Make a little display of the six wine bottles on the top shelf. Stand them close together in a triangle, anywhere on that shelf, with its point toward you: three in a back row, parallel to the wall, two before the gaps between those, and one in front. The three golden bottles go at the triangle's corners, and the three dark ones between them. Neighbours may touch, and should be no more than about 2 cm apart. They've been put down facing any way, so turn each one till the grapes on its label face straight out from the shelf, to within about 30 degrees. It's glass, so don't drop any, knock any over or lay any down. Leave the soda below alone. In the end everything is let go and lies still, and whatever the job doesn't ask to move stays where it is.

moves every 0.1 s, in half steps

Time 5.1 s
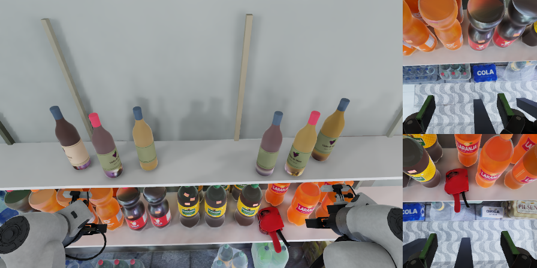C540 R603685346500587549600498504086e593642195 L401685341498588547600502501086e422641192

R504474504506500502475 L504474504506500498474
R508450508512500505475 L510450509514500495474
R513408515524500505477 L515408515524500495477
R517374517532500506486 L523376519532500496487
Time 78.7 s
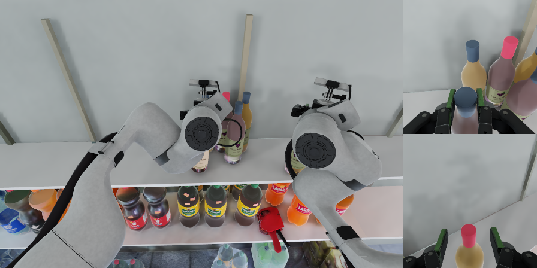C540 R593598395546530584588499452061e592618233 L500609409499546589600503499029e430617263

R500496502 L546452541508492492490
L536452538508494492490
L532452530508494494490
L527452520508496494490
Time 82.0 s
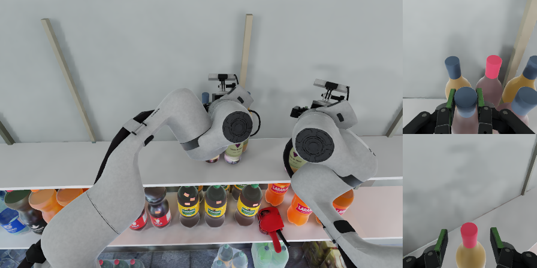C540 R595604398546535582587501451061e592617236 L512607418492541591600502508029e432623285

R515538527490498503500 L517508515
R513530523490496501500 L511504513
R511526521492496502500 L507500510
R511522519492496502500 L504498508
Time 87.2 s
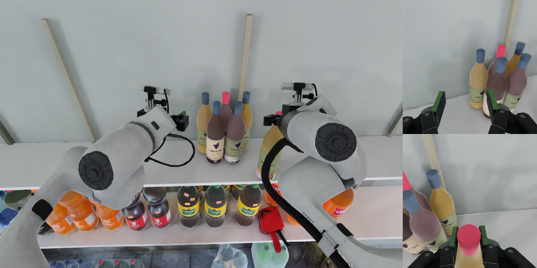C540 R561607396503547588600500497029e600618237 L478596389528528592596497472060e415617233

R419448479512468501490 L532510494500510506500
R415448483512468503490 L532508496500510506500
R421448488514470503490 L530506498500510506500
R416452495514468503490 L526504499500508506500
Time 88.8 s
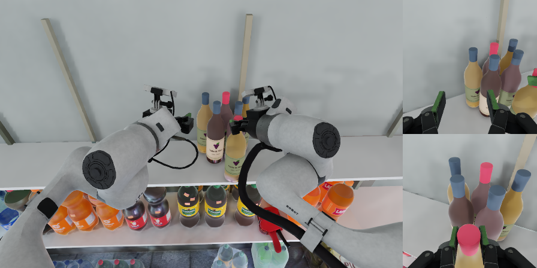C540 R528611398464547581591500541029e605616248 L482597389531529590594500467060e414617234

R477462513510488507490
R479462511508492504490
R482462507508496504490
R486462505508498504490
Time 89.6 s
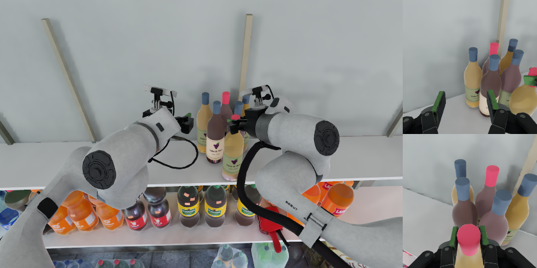C540 R526611399459546579589499546029e605616250 L482597389531529590594500467060e414617234

R494464504506500504490
R498468502504500504490
R502478500
R504490498
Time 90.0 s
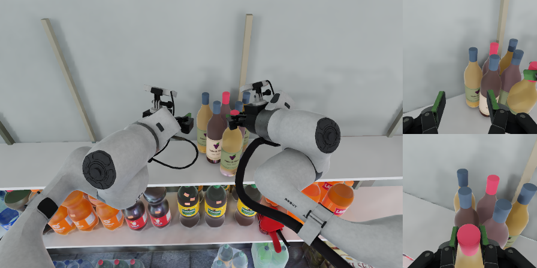C540 R525606399458542580589500546029e605616251 L482597389531529590594500467060e414617234

hold
R502506498
R500506498
R500506496
R500506496
R500504496
R500504496
R502504496
R502504496
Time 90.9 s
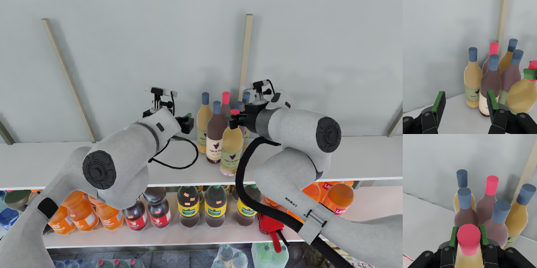C540 R525606400458543580589500546029e605616251 L482597389531529590594500467060e414617234

R502504496
R502502498
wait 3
R498502500
R496502504
R489508513
R483512519
R481512521
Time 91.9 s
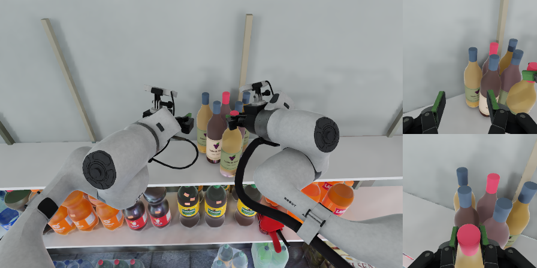C540 R525608400458543580589500546029e605616251 L482597389531529590594500467060e414617234

R481512523
R483508523
R487500521
R489502517
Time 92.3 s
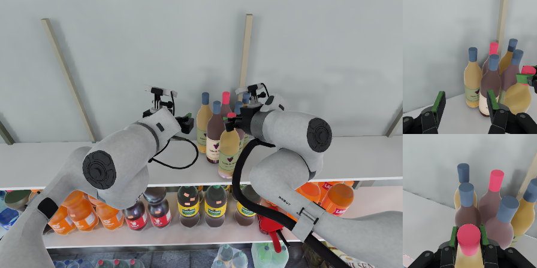C540 R523611401459545579589500546029e603616253 L482597389531529590594500467060e414617234

R493504516506502502490
R493506512506502502490
R495510512
R497508510
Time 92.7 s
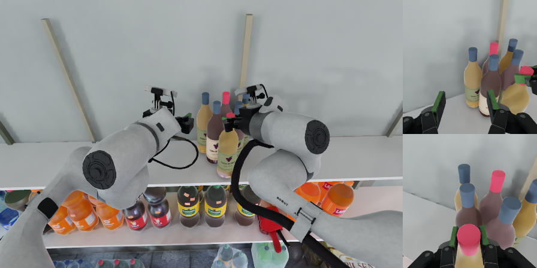C540 R522611402458544580589500546029e603616253 L482597389531529590594500467060e414617234

R499508510
R499508510
R499508510
R499508510
R499508510
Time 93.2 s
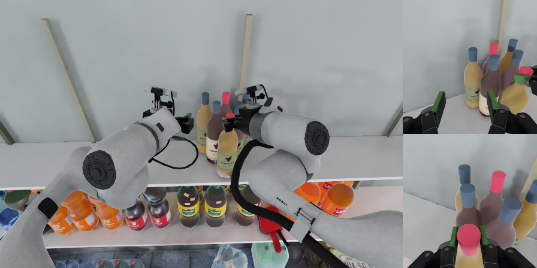C540 R522611402458543580589501546029e603616253 L482597389531529590594500467060e414617234

R501508510
R502508508
R502508506
R502508504
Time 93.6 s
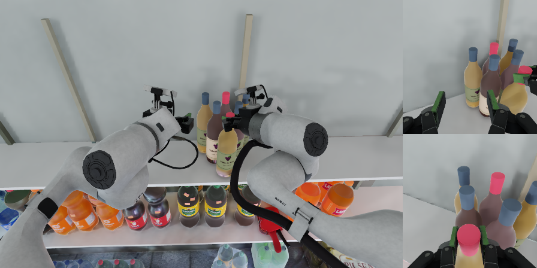C540 R522611403458542581589501546029e602616254 L482597389531529590594500467060e414617234

R502508502
R502508500
R502508500
R502508500
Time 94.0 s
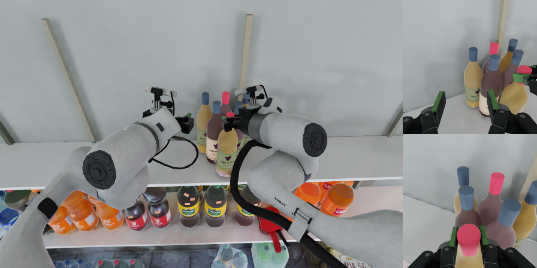C540 R522611403458541581589501545029e602616254 L482597389531529590594500467060e414617234

R502508500
R502508500
R502508500
R502508500
R502508500498498498531
R502506500498498498531
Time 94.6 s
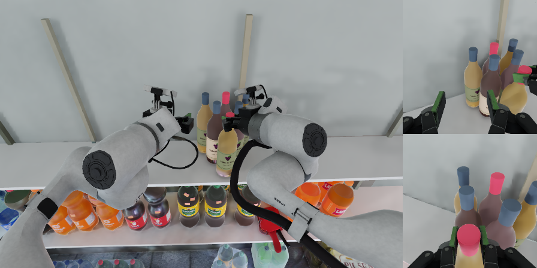C540 R522611403459541581589501545029e602616254 L482597389531529590595500467060e414617234

R502506500498498498531
R500504500498498498524
R498504498498498500515
R498502498496500500506
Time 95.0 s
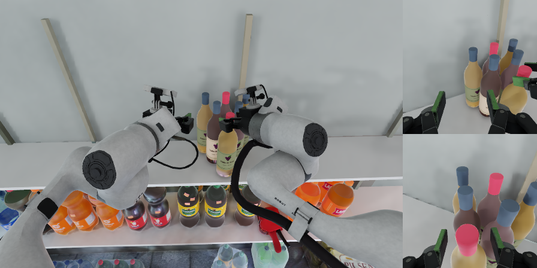C540 R522611403459541581589499545061e602616253 L482597389531529590595500467060e414617234

R509466474506500504500
R521430451515500511500
R540414432519500513500
R553420419517502515500
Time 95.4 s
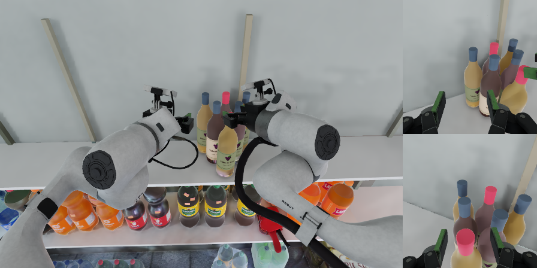C540 R526601399458533585589497545061e605616249 L482597389531529590595500467060e414617234

R567454416509504511500
R575482420502506508500
R572502428498506506500
R572516430494506506500
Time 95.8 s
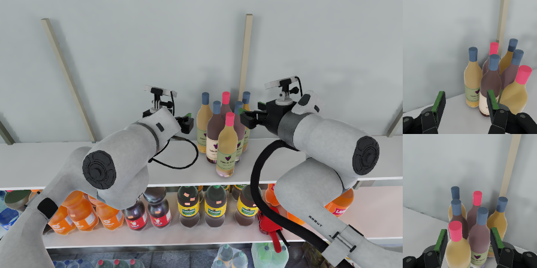C540 R537593390460528587590497543061e611619239 L482597389531529590595500467060e414617234

R574522430494506506500
R572524432494506506500
R570528434494506504500
R561530439494504504500
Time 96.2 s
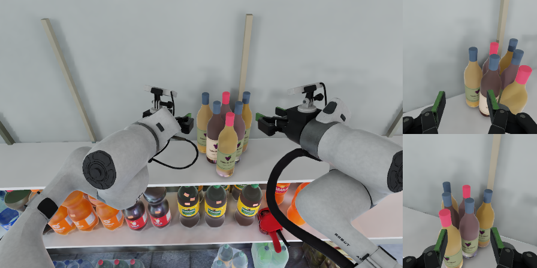C540 R549593382463527589592498539061e617623230 L482597389531529590595500467060e414617234

R551530445494504504500
R541530454494502502500
R532530462494502502500
R522526471494502502500
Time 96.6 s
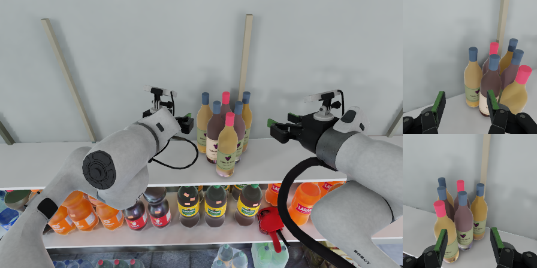C540 R555594377464527589593498537061e620627224 L482597389531529590595500467060e414617234

R517526477494500502500
R515524481494500502500
R515524481494502502500
R517522483
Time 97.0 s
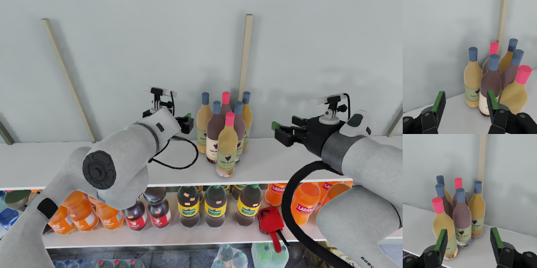C540 R558595375465527590593499537061e621629221 L482597389531529590595500467060e414617234

R517522483
R513522483
R507520486
R505520488
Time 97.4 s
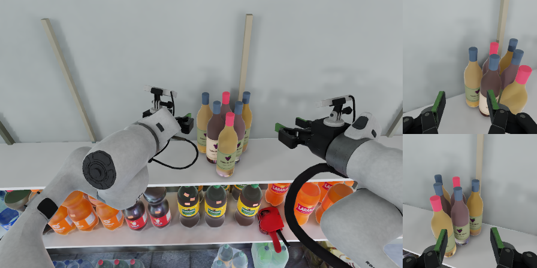C540 R560595373466527590593499536061e622630220 L482597389531529590595500467060e414617234

R502520492
R500520494
R500520494
R500518494
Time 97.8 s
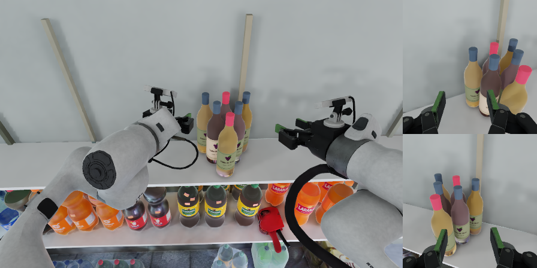C540 R560596373466528590593499536061e622630219 L482597389531529590595500467060e414617234

R500514494
R500510496
R500504498
hold
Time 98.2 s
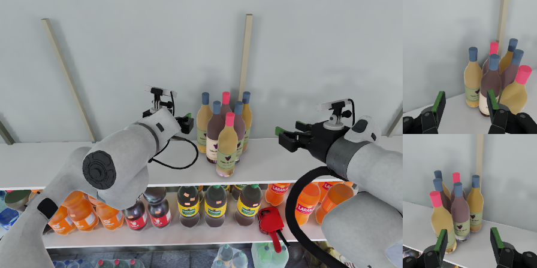C540 R560598372466529589593499536061e622631219 L482597389531529590595500467060e414617234

hold
hold
hold
hold
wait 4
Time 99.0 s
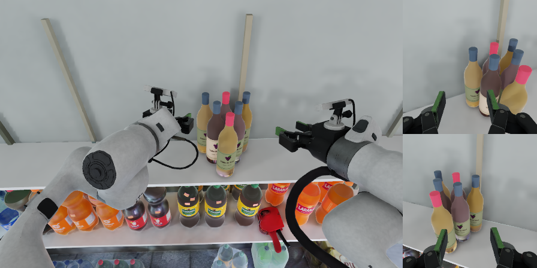C540 R560598372465529589593500536061e622631219 L482597389531529590595500467060e414617234

hold
hold
hold
hold
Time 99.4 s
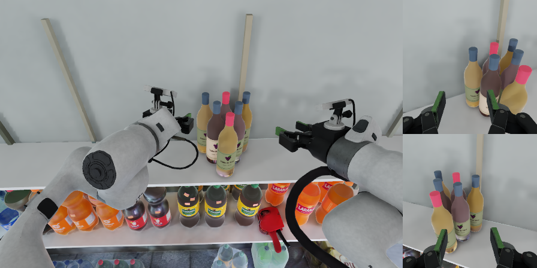C540 R560598372465529589593500536061e622631219 L482597389531529590595500467060e414617234

hold
hold
hold
hold
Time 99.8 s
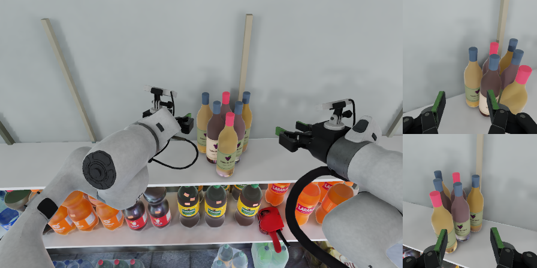C540 R560598372465529589593500536061e622631219 L482597389531529590595500467060e414617234

done
